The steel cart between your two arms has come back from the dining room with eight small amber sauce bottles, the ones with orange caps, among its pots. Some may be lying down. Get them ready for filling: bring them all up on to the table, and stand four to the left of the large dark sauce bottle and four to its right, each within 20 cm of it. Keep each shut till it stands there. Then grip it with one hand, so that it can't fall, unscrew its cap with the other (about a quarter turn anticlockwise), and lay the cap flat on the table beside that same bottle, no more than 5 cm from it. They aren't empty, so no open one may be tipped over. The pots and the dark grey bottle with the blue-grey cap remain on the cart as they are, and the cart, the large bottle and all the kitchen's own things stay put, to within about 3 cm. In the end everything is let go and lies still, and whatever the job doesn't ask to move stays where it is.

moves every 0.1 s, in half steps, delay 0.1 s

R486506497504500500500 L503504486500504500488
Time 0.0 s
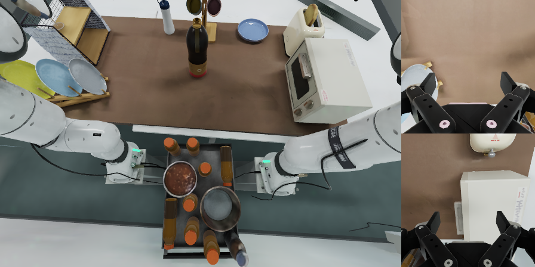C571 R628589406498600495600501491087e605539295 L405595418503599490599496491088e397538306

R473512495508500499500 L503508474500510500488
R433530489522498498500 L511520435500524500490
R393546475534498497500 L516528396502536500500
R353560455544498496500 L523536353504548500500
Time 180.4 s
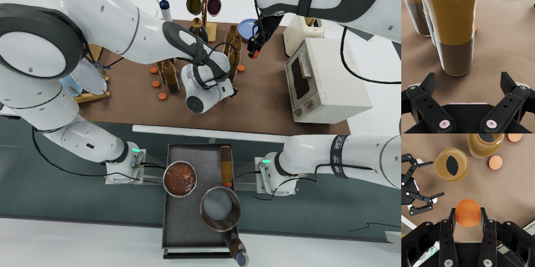C571 R558627381496600500576503565041e591536269 L532660370547558567583497444088e421545311

R504670502504502504490 L354384467497494510500
R494682505504500504490 L377398492501494508500
R481680510 L412426505502494504500
R471676515 L442450506
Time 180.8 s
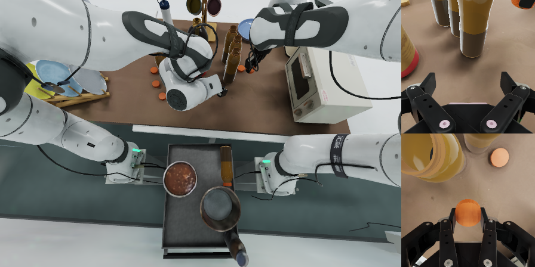C571 R560650380495600503576502564041e591536273 L517649365544563565583499445088e411538293

R470646519 L462466504
R472620521 L472472505
R478586520 L476470504
R482564518 L479466506
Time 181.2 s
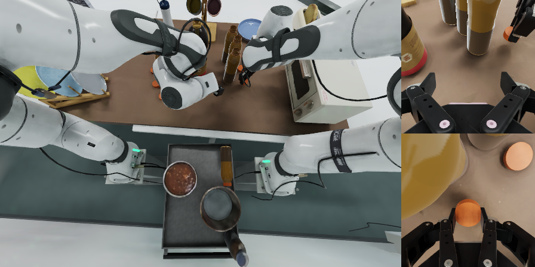C571 R558669380493600502576504565041e592537285 L514649365542564564584499446088e409537289

R484540516 L484462506508500497500
R485524514 L490464505508500497500
R485516514 L494472503508500497500
R485512514 L498482500
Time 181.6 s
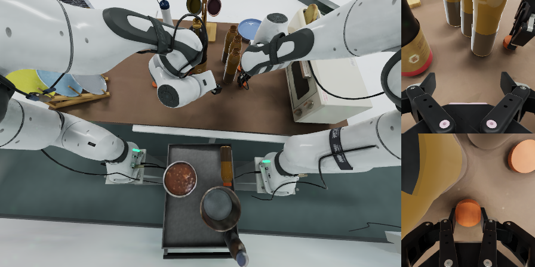C571 R558672380493600502576504565041e593538289 L512645366542562566584500446088e408537286

R485512514 L502494500
R485512514 L504502500
R485514512 L506506499
R489512509 L508508499
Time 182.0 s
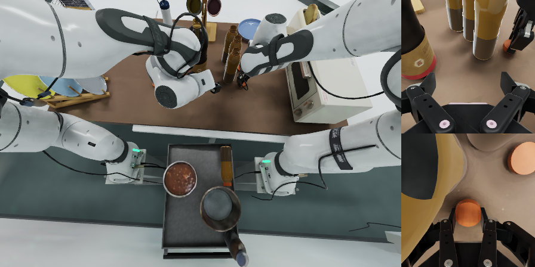C571 R557672381494600503576502565041e593538290 L511644366542561567584501446088e407537284

R493508509 L508506499
R497504508 L508506499
R499500506 L508506499
L508506499
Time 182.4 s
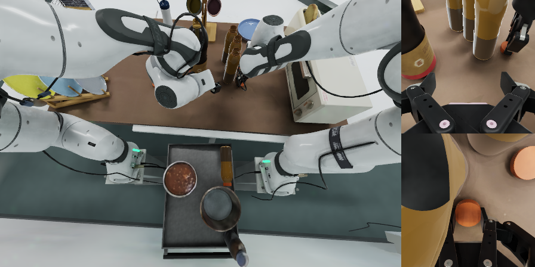C571 R556674382494600503576503565041e593538292 L511644366542561567584500446088e407537284

L508506499
R500496496 L508506499
R502496496 L506506501
R502496496 L506504501
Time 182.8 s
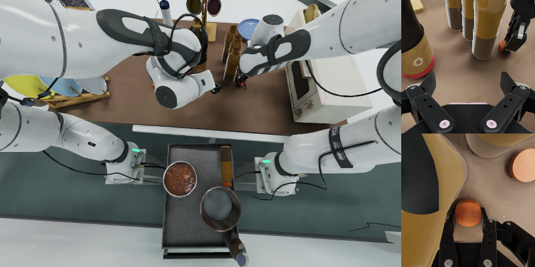C571 R556674382494600503576503565041e593538293 L512644365543561566584500446088e407537284

R502496496 L506502503
R502496496 L506500503
R502496496 L504498504
R502496496 L502498504
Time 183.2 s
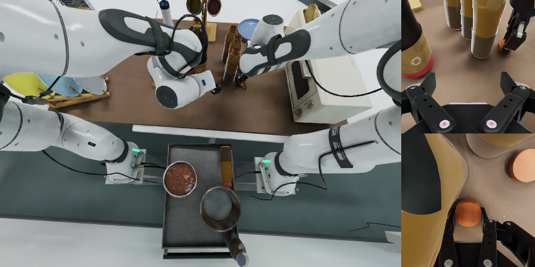C571 R556674382494600503576503565041e593538293 L512645365543562566584500446088e407537285

R502496496
R502496496
R502496496
R502496496
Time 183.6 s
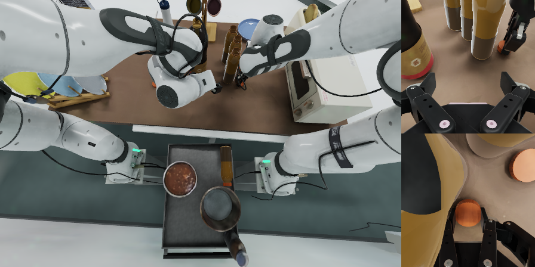C571 R556674382494600502576503565041e593538293 L513645366543561566584500446088e408537285

R502496498
R502496498
R502496498
R502496498500500500522 L498486498
R500498498500500500522 L498472498
R502484498500500502522 L499432494498502502500
R502472498500500502514 L499396486
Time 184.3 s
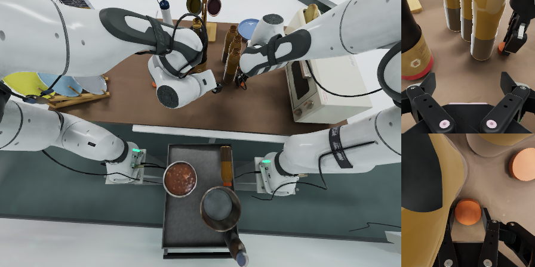C571 R556673382494600502576503565060e593538291 L513644366542562566585499447088e406537284

R509432493 L500376462498510504491
R515394488 L498368440500516502491
R522354482500502502500 L499394394497530506492
R532326475 L504418357493540511500
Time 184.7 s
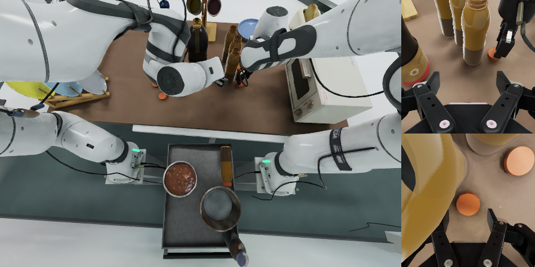C571 R558662381495600501577503564063e592537282 L518629360544566560581500441078e400537279

R529328471502518504500 L508452338486556520500
R523342468502534504500 L509474334483568526500
R511382473502556504514 L509498348481578534500
R500418478500574504514 L508512362484582536500
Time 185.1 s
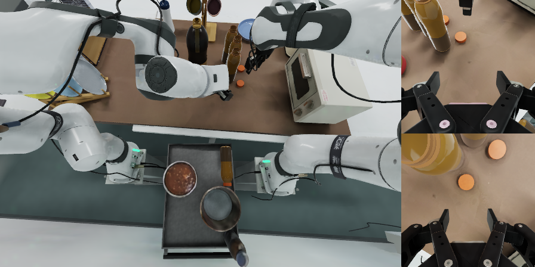C571 R562637376497600503586501552064e590536264 L523625335550577539559503419078e388537281

R492448485500586504512 L508522381488584537500
R489466491498594504500 L511524392490584537500
R487470493498596504500 L516528404494586539500
R487468493498598504500 L523534413498586540500e561496530
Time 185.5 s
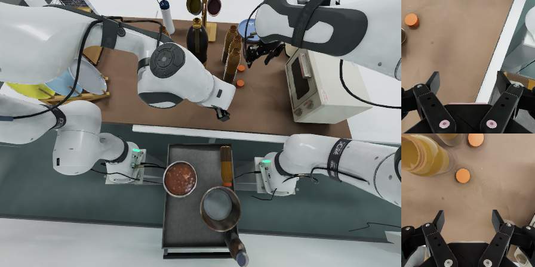C571 R562630372500600504600500508076e587538255 L523630317543589514518507402078e386537292

R485464493499598506500 L530544421504586540500e585494509
R485462493499598506500 L535550426508586539500
R487460493501598506500 L537558432514586537500
R487460493501598506500 L538560436516588537500
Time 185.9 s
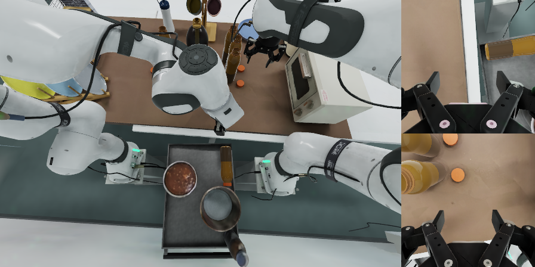C571 R560625369502600502591499458076e583539252 L524638304525597504473511404078e396537294

R487460493501598506500e472510485 L536562438519588532500
R485460493501598506500e473512487 L534560440523588530500
R485460495501598506500 L533562444527588527500
R483460496501598508500 L531562449533590525500
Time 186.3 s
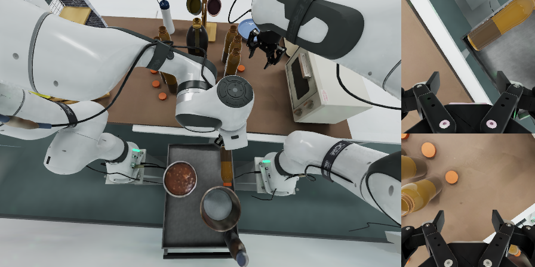C571 R558620366503600501558499419076e579541249 L527649294510599509433513427078e410538290

R486460497501596508500 L531562449536590520500
R486460497501596508500 L531562449538590516500
R490466499503578506500 L531578449537590510500
R490472503503562506500 L533596446535588507500
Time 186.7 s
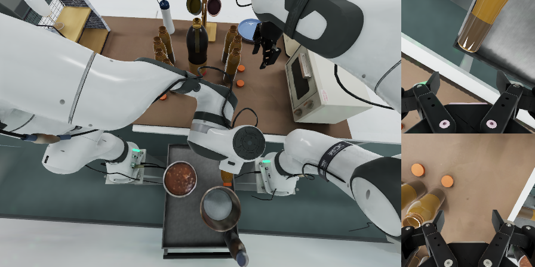C571 R557615364502600498513498401076e576543247 L529660286507596527407516467078e421540284

R493480509503536506500 L529616453524568504500
R495486511503520506500 L522632460514548503500
R495490515503508506500 L515610474504528502500
R495492515503504506500 L515582486500514498500
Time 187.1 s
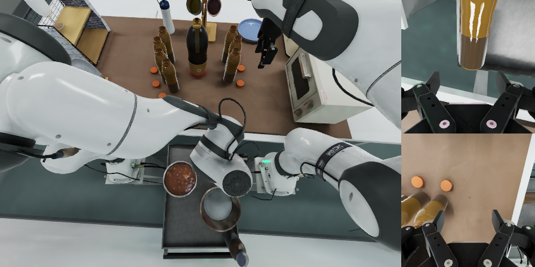C571 R556614363503600498498498400076e573544246 L532678279514592536401515498078e431545279

R494492517503502508500 L514540495498506496500
R493492515503502508500 L516508498495502494500e511504511
R495494515505500506500 L518490500495502494500e499498514
R499496510 L516486500493500495500
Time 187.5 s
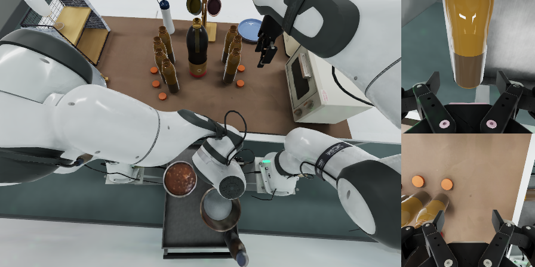C571 R556613364500600499496499400076e573544246 L532684278514592536401515501078e436548277

R499498506 L514488503493500495500
R500500504 L510488503496500496500
L508490501
L504492500
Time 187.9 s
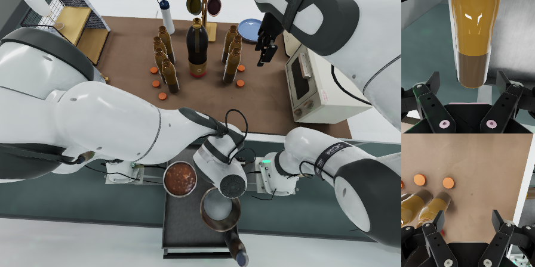C571 R555612364500600500497500400076e572544246 L533684278515592535401516500078e437548277

L500492500
R502504500 L498494500
R502504500 L496494500
R502504498 L496496500
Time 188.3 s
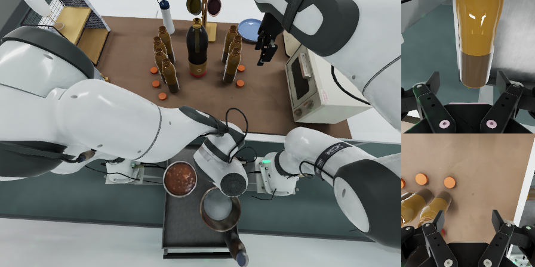C571 R555612365500600500498500400076e572544246 L534683278516593535401517500078e437548278

R502504498 L494496501
R502504498 L494498501
R502504498 L492500501
L492502501
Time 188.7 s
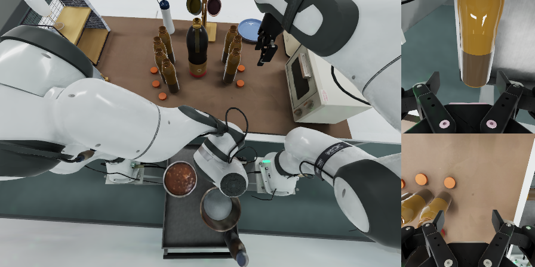C571 R556613365500600500497500400076e572544246 L534683278516592534401517500078e436547278

L494502501
hold
hold
hold
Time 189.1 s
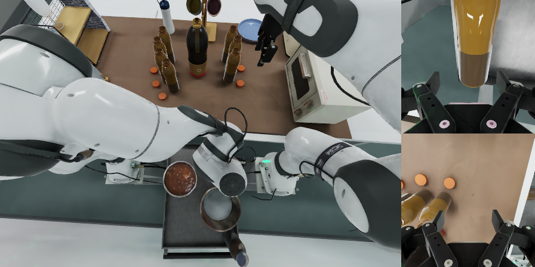C571 R556613365500600500497500400076e572544246 L533683278516593534401517501078e436547278

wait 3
L500514500
L500528500
L502550500
L504570500
L508580501
L512584503
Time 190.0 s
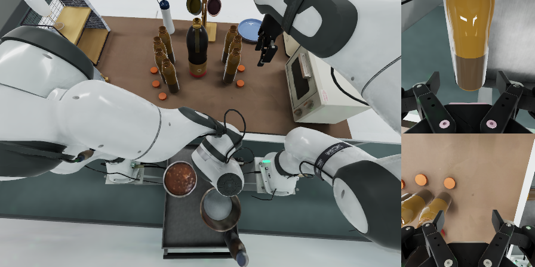C571 R556613365500600500497500400076e572545246 L532687278516593534401516503078e438548278

L516580502
L518574502
L522566502500496496500
L524560502502496496500
